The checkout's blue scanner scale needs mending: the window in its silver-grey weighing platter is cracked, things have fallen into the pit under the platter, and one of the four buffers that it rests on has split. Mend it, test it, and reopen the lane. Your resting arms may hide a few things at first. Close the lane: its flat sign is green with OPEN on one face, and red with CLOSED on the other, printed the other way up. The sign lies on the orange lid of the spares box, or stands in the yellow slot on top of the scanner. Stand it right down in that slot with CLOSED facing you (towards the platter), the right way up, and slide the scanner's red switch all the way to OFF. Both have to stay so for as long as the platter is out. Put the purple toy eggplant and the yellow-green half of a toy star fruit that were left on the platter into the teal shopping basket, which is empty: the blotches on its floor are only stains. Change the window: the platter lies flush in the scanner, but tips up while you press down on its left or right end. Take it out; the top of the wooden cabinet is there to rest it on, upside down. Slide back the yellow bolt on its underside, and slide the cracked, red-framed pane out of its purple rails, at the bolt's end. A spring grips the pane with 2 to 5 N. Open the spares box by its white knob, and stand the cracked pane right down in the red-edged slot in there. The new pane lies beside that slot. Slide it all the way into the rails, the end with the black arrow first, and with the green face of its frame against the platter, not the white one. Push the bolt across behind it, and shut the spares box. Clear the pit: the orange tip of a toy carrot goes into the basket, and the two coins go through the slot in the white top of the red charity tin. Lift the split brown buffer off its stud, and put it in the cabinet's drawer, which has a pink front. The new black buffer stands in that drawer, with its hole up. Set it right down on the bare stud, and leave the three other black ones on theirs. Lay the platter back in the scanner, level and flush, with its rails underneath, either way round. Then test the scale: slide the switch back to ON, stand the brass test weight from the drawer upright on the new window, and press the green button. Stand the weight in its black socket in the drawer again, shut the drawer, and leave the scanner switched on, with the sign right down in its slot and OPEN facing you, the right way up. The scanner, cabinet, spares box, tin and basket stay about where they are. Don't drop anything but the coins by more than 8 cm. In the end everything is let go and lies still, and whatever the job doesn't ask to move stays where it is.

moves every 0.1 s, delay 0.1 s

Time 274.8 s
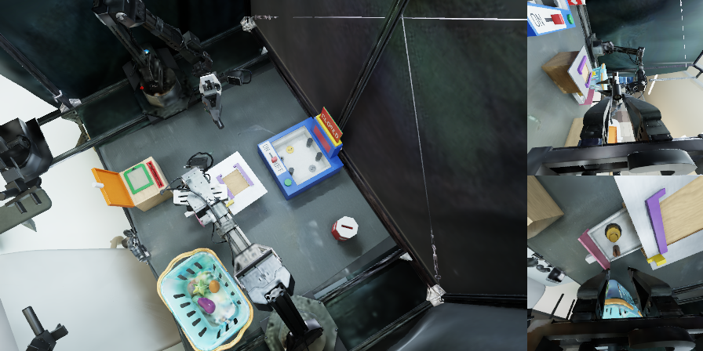C573 R454770307502599487600499508032 L464745367532500405499400499018

R537460536509502503500
R538466535509502502500
R535472533508502502500
R525477525507501502500
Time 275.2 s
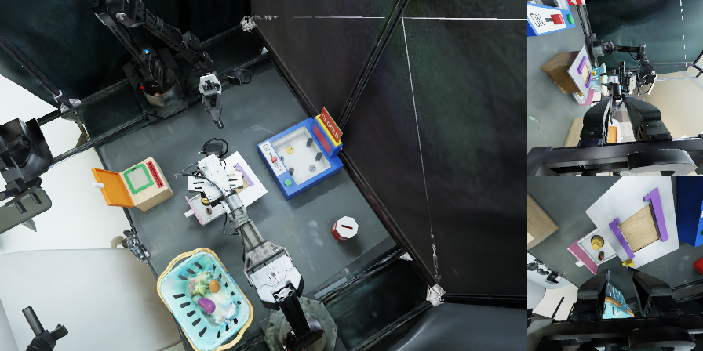C573 R466763317502600492600499506032 L464745367532500405499400499018

R525480525507501502500
R528481528508501502500
R533481532508501502500
R528483527507501502500
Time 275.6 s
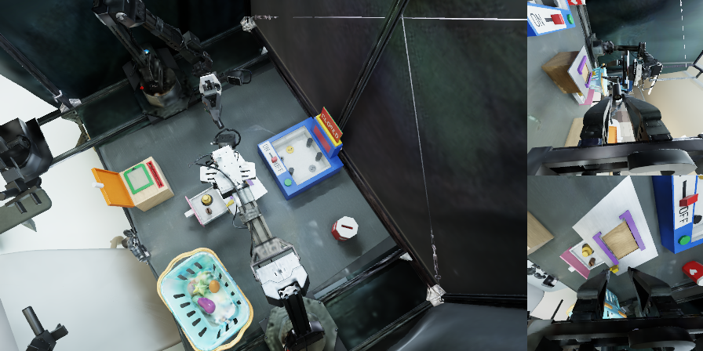C573 R475760323501600495600499505032 L464745367532500405499400499018

R528487527507501502505
R529491528507501501505
R534493533507501501500
R529495527506502501500
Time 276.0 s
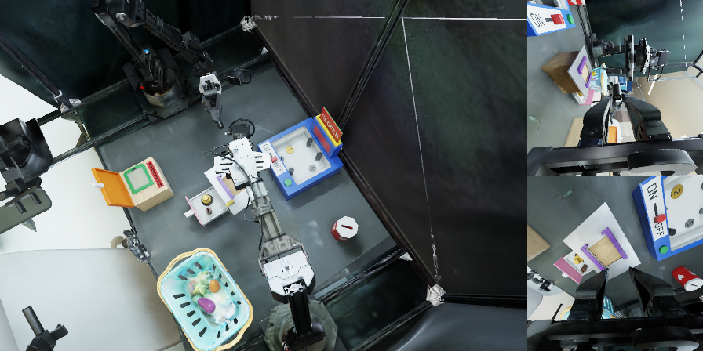C573 R485759331500600499600500505036 L464745367532500405499400499018

R529497527506502501500
R529499529506501501500
R534500533506500501500
R529499527505501500500
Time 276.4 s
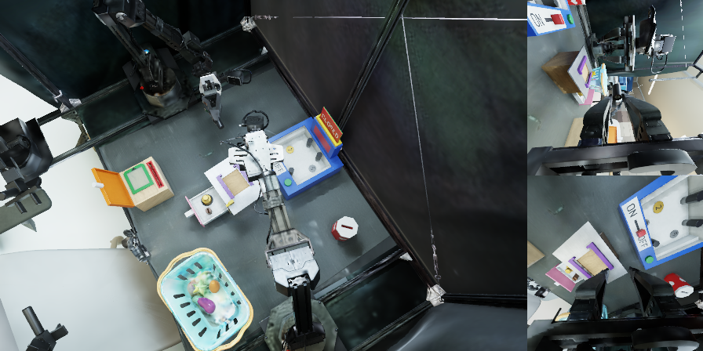C573 R494760338500600503600500504036 L464745367532500405499400499018

R529501527506502500500
R528503528507501500500
R533506532507501501500
R528502526506501501500
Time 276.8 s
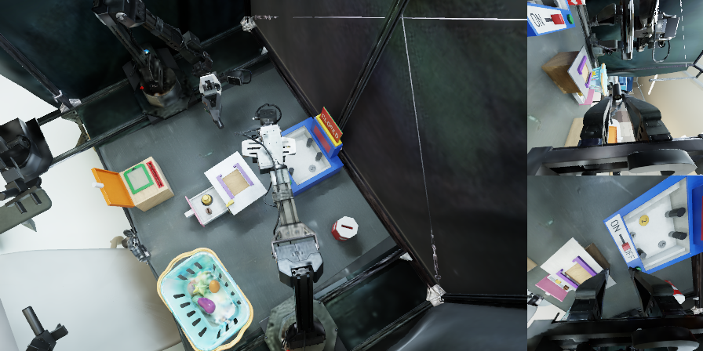C573 R501763344500600505600500503036 L464745367532500405499400499018

R528505526506502500500
R526509527506501500500
R528514530507501500500
R524508524506501500500
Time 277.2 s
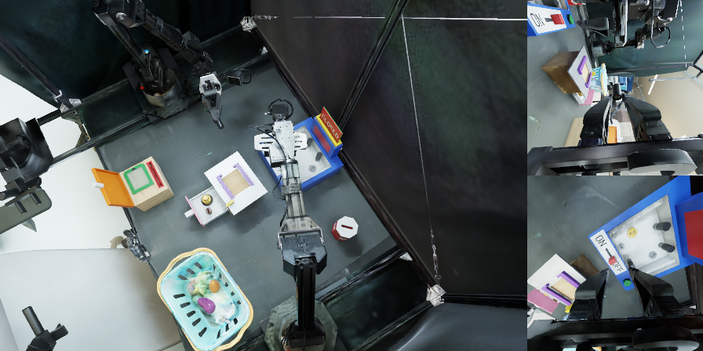C573 R511770352500600509600500502036 L464745367532500405499400499018

R521509521506501501500
R515510519506500501500
R514511519506501500500
R513509517505501500500
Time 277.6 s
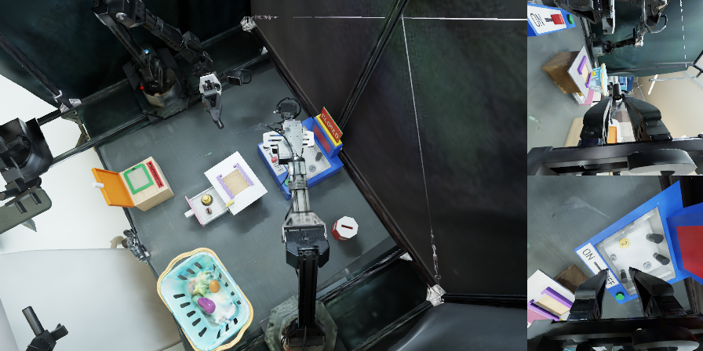C573 R515776357500599512600500501036 L464745367532500405499400499018

R512506515505501500500
R511502513505500500500
R511499512505501500500
R509500510504500500500
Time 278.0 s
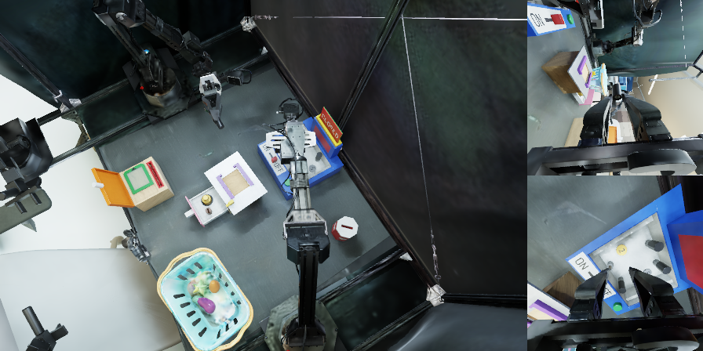C573 R517780359500599514600500501036 L464745367532500405499400499018

R508500510504500500500
R507501509504501500500
R508501509504501500500
R507500507
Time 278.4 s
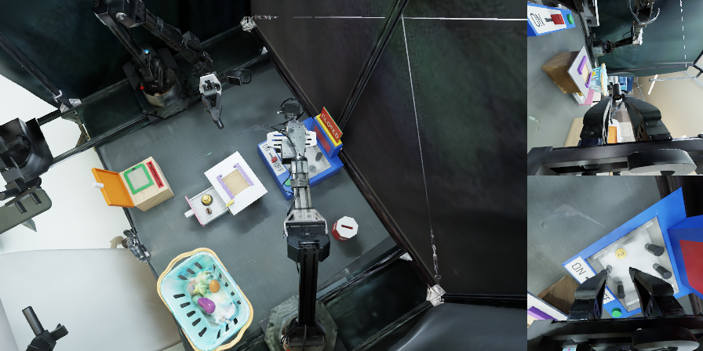C573 R518782361500599515600500501036 L464745367532500405499400499018

R507497506
R508496505
R507495505
R508495504
